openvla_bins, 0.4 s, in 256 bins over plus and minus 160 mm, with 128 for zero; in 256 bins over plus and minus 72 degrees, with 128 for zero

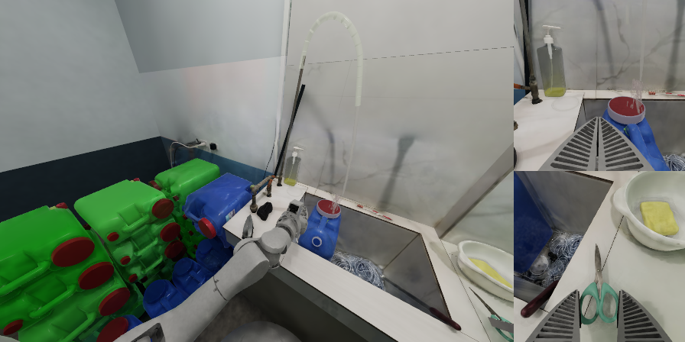R 708 433 399, 11 51 85, 98 10 -18, 56. L 219 179 679, 54 -12 83, 82 28 -49, 0. Base. Camera 637, 0 -87 -50

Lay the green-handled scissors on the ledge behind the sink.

119 116 150 129 125 124 85 128 128 128 128 128 128 0 128 128 128
